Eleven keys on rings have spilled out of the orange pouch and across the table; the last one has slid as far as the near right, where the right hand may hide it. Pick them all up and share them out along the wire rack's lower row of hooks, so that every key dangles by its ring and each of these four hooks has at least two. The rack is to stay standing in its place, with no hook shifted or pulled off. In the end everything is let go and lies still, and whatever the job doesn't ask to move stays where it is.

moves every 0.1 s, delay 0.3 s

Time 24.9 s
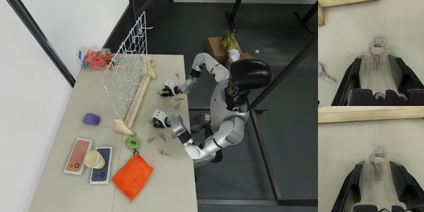C559 R501715415420556521527502596036e562655427 L493711358438574525541504591036e546682307

R495503504e506509501 L495503502
R494502503 L495503502
R493502503 L495503502
R496502502 L497502502
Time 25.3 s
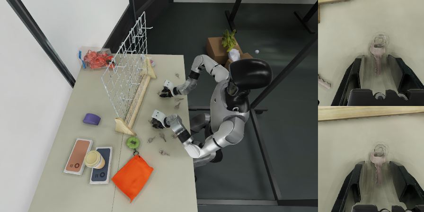C559 R500717416420556522529503596036e561658426 L492714359438574525541504591036e546682308

R499502502 L499502501
R501502502
R501502501
R501502502
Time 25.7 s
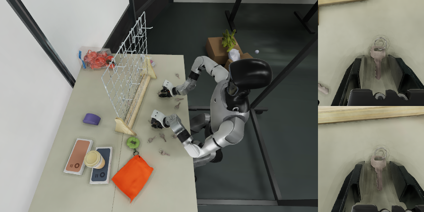C559 R499717416419555522529503596036e562659426 L491714359436573525540503591036e546682308

R501502502
R501502501
L501502499
L501502499
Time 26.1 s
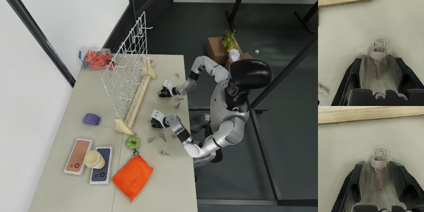C559 R499717416419555522529503596036e562659426 L491714359436573525541504591036e546682308

R501501500500500500495 L501502499499500500495
R501501500500500500495 L501501499499500500495
R501501500500500500493 L501501499499500500493
R501501499500500499493 L501502499499500500493
R501501499499500499493 L500501498499500500493
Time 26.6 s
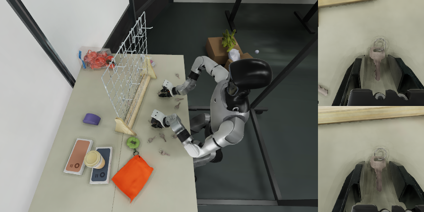C559 R499717416419555523529503596033e562659426 L491714360436573526541504591033e546682308

R501501498499499500493 L500501498499500500493
R500500497499499500493 L500501497499500500493
R500500497499499500493 L500501498499500500493
R500501498500499500495 L500501498499500500495
